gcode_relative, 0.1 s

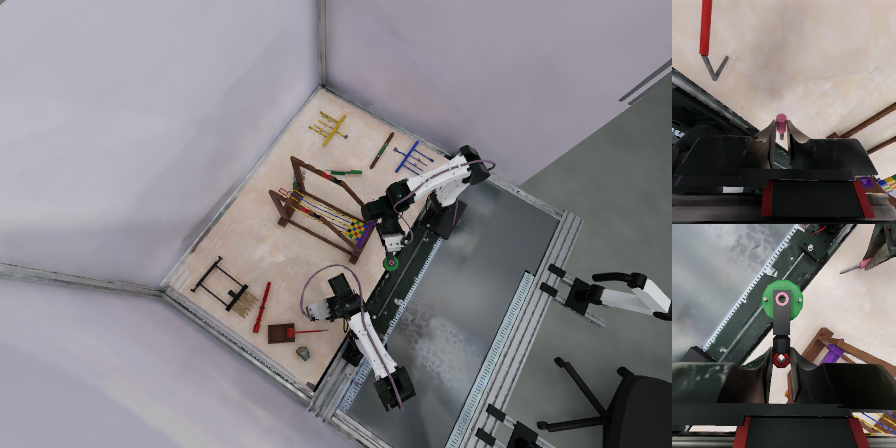R 102 -22 160, -45 54 -71, 78 63 -1, 25. L 138 251 72, 29 21 -93, 76 -65 9, 14. Camera 128 300 1298, 15 -24 -96, -84 -54 1

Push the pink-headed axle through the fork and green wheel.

T1 G91 G1 X0.0 Y0.0 Z0.0 A0.0 B0.0 C0.0 S0.0
T2 G91 G1 X1.9 Y-5.3 Z4.2 A1.0 B-2.0 C-3.5 S0.0
